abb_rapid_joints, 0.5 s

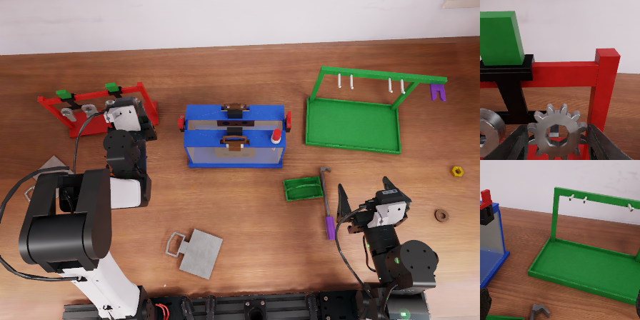R joints -4 1 0 -6 -9 -7, 242 -238 164, 99 9 -13, 10 -99 10, 91. L joints 1 115 39 68 -5 0, 484 286 112, 98 14 -15, 14 -99 0, 38. Camera 72 27 797, 35 -1 -94, -4 -100 0
T_ROB_R: MoveAbsJ [-3.7,1.1,0.1,-6.4,-8.8,-6.9], vmax, fine, tool0;
T_ROB_R: g_MoveTo 91.2;
T_ROB_L: MoveAbsJ [1.0,115.0,38.5,67.6,-5.4,-0.1], vmax, fine, tool0;
T_ROB_L: g_MoveTo 38.3;

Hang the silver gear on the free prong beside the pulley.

T_ROB_R: MoveAbsJ [-35.0,5.9,9.1,-24.5,-30.4,-13.0], vmax, fine, tool0;
T_ROB_R: g_MoveTo 76.7;
T_ROB_L: MoveAbsJ [1.6,114.9,42.1,61.8,-4.7,-1.1], vmax, fine, tool0;
T_ROB_L: g_MoveTo 0.0;
